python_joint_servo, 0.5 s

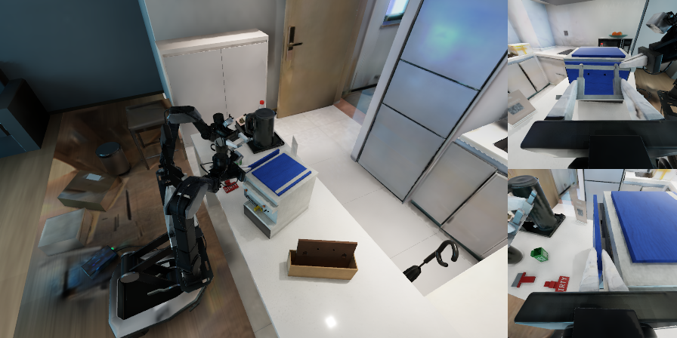R joints 48 99 -54 -27 -29 7, 365 -63 262, 90 29 -33, 31 -95 1, 10. L joints -15 109 -47 -68 -53 -2, 393 110 283, 40 -92 5, -92 -40 0, 76. Camera 87 -825 1055, 27 66 -70, 93 -38 0
right.servo_j([0.838, 1.728, -0.946, -0.468, -0.507, 0.130])
right.gripper.move(0.010)
left.servo_j([-0.263, 1.899, -0.823, -1.191, -0.931, -0.029])
left.gripper.move(0.076)

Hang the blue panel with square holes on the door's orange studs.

right.servo_j([0.843, 1.726, -0.956, -0.425, -0.511, 0.140])
right.gripper.move(0.025)
left.gripper.move(0.035)
